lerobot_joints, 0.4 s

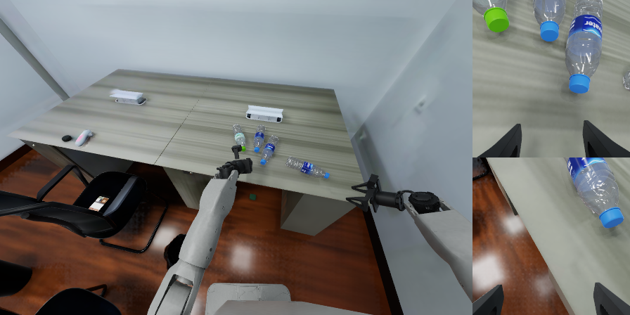R joints 18 -47 -11 95 -17 -18 56, 493 -442 113, 51 58 -64, 75 -67 -1, 69. L joints 9 5 -17 -91 39 44 -11, 664 19 105, 70 -43 -57, -20 -89 42, 47. Torso joints -275. Base. Camera 157 62 766, 64 2 -77, 2 -100 -1
{"right_j1.pos": 17.5, "right_j2.pos": -47.4, "right_j3.pos": -10.9, "right_j4.pos": 94.7, "right_j5.pos": -16.7, "right_j6.pos": -17.9, "right_j7.pos": 55.5, "right_grip.pos": 77, "left_j1.pos": 9.5, "left_j2.pos": 4.8, "left_j3.pos": -17.5, "left_j4.pos": -90.7, "left_j5.pos": 38.7, "left_j6.pos": 44.2, "left_j7.pos": -10.8, "left_grip.pos": 52, "t1.pos": -275.0, "forward.pos": 0.0, "left.pos": 0.0, "turn_left.pos": 0.0}

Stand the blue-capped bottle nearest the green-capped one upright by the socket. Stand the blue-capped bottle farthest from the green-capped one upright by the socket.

{"right_j1.pos": 17.5, "right_j2.pos": -47.4, "right_j3.pos": -10.9, "right_j4.pos": 94.7, "right_j5.pos": -16.6, "right_j6.pos": -18.0, "right_j7.pos": 55.5, "right_grip.pos": 78, "left_j1.pos": 9.5, "left_j2.pos": 4.8, "left_j3.pos": -17.5, "left_j4.pos": -90.7, "left_j5.pos": 38.7, "left_j6.pos": 44.2, "left_j7.pos": -10.8, "left_grip.pos": 53, "t1.pos": -275.0, "forward.pos": 20.3, "left.pos": 0.1, "turn_left.pos": -0.4}
